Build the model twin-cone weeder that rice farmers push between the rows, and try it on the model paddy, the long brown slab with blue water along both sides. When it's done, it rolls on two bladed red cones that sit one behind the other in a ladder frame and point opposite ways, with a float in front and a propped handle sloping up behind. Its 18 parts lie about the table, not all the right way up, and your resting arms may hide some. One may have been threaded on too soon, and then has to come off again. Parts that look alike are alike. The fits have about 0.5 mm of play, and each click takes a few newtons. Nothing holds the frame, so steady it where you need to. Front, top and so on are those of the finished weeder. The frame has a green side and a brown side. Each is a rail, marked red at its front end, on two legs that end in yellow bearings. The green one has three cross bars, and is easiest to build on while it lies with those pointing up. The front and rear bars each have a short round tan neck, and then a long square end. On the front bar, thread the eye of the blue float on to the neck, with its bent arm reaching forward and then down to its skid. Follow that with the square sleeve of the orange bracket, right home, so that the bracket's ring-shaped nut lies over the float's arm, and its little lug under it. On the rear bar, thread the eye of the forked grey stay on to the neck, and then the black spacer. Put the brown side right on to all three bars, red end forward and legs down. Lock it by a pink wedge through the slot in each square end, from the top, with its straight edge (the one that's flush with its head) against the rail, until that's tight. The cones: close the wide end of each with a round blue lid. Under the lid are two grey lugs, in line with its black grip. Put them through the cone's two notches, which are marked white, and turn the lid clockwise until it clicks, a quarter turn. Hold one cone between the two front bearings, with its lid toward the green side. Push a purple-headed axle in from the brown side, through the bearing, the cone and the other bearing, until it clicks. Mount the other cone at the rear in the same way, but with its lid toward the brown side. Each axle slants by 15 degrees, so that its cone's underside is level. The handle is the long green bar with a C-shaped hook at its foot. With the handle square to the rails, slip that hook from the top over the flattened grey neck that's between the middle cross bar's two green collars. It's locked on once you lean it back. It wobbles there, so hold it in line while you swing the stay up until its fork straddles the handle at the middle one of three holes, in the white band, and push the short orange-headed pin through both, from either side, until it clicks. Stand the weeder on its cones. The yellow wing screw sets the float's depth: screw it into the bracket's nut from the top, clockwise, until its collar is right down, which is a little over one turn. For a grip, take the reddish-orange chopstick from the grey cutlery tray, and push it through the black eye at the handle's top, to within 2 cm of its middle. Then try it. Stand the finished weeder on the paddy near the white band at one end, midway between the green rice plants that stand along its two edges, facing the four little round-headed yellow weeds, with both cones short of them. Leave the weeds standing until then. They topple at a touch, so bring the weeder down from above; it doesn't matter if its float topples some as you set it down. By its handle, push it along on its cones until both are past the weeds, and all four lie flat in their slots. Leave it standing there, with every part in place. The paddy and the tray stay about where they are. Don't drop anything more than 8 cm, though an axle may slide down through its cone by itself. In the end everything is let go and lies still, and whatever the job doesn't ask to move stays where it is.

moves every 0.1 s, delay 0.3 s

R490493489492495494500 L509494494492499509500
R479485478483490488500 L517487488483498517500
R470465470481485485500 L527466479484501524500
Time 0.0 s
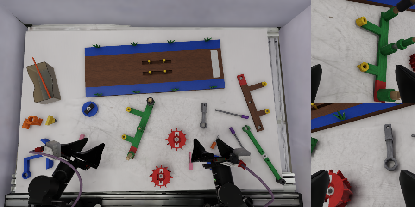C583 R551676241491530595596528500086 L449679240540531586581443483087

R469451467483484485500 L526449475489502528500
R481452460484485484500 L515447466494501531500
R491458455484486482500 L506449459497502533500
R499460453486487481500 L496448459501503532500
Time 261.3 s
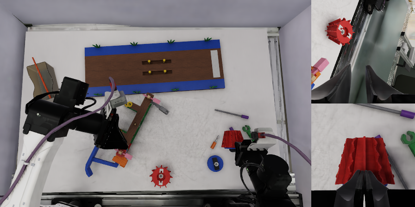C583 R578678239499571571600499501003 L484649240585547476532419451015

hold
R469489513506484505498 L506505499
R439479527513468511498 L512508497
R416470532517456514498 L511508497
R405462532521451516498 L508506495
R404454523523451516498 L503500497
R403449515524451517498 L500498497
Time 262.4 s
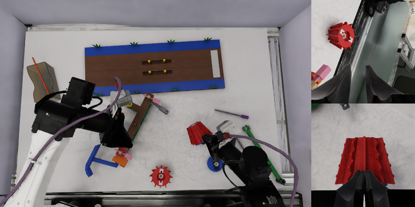C583 R539671245440553560576514564003 L487652240585547476532418452015

R422450465523451518498 L500495496
R432455460521454518498 L500497497
R448464465517463514498
R461470471514471512498 L500503501
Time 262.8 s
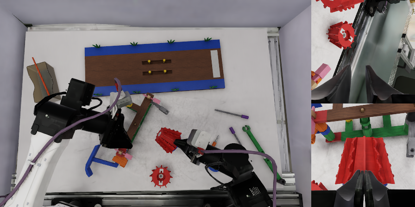C583 R513661238410533530535511593003 L487651239585548477532419451015

R477477482510482508498 L500503501
R487482490507489506498 L500502501
R493485496506494504498 L500502501
R495487498505496504498 L500502501
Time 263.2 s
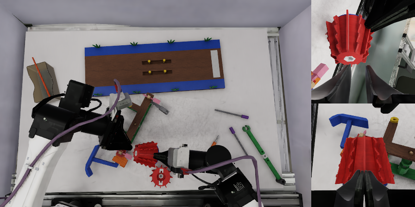C583 R500656228402521504504504600003 L487650239585548477532419450015

R495488499504497503498 L500502501
R495489499504497503498 L500502501
R496491499503497502498 L500502501
R497494499502498502498
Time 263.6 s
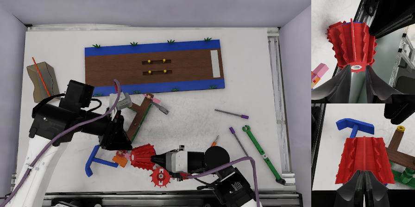C583 R500654228402519501502501600003 L487650239585548477532419450015

R499497499
hold
hold
R500502500
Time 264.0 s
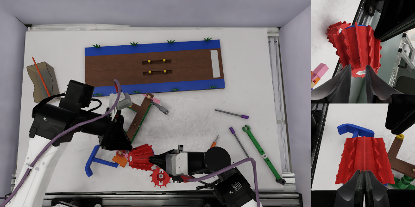C583 R499651227401517499499498600003 L487650239585548477532419450015

R500502500
R500502500
R501502500
R501502500
R501502500
R501502500
hold
R501502500
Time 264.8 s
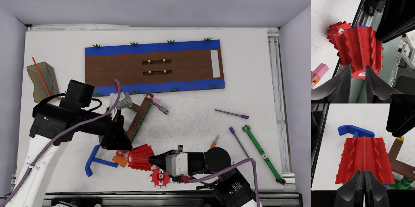C583 R499651227401517499499498600003 L487651239585548477532419451015

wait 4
R500502500
L500500499500500506500
L500499498499499513500
L503495500500499515500
L507488500502500514500
L505488498502499509500
L501492497500499506500
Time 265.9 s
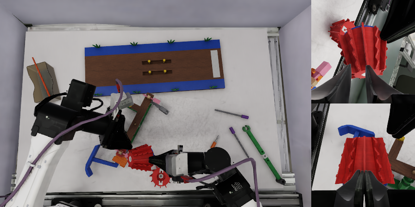C583 R499651227401517499499498600003 L487652240581554477538422451015

L498495496498498504500
L498494497498498503500
L499494498
L500493498
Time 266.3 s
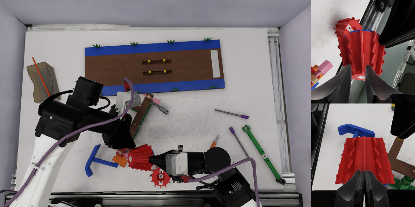C583 R499652227401517499499499600003 L488651240577560477542425449015

L500494499
L501495499
L501498499
hold
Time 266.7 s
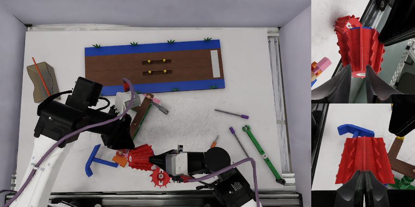C583 R499652227401517499499499600003 L488650240576561478544426450015

hold
hold
hold
hold
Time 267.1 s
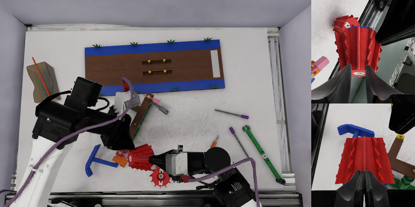C583 R499652227401517499499499600003 L488649239576561478545426451015

L503503500501501499500
L506505501
L509507500
L511510501
L510512500
L510511500
L509509500
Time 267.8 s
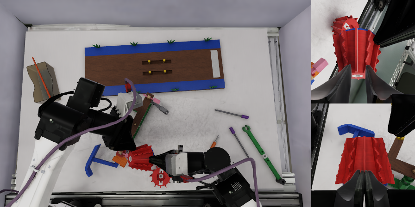C583 R499652227401517499499499600003 L490650239576561477544426450015

L509507500503499499500
L509506500503499498500
L509505499503499498500
L506500499504499498500
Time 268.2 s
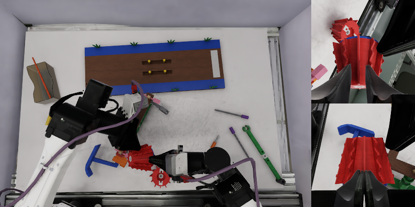C583 R499652227401517499499499600003 L493654238576561475544425451015

L505498499504499498500
L505498498505499498500
L504498498504500498500
L504498496504500498500
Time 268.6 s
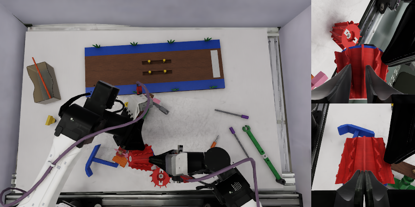C583 R499652227401517499499499600003 L496657238575561475545424452015

L504497496504500498500
L503498496504500498500
L502497496504500498500
L500494497504500497500
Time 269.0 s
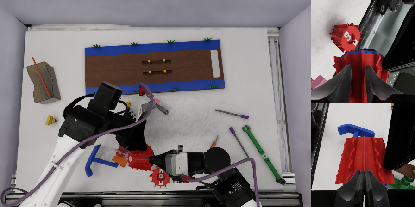C583 R499652227401517499499499600003 L497658238575561474545425452015

L499493497504500498500
L499493497504500498500
L499493497504500498500
L498493497504500498500
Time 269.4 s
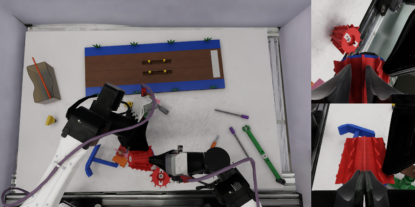C583 R499652227401517499499499600003 L498659237575561474545425452015

L499493498503500498500
L499495499
hold
L500502501
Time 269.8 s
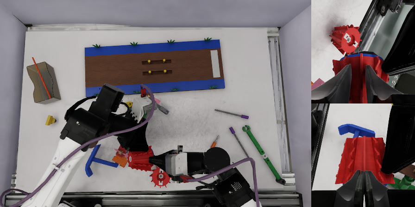C583 R499652227401517499499499600003 L498657236576561476544425450015

L500502501
L500502501
hold
hold
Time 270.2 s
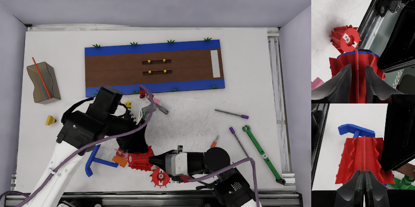C583 R499652227401517499499499600003 L498657236576560477544426449015

L500501501500500500485
L500501501500500500485
L500501501500500500492
hold
hold
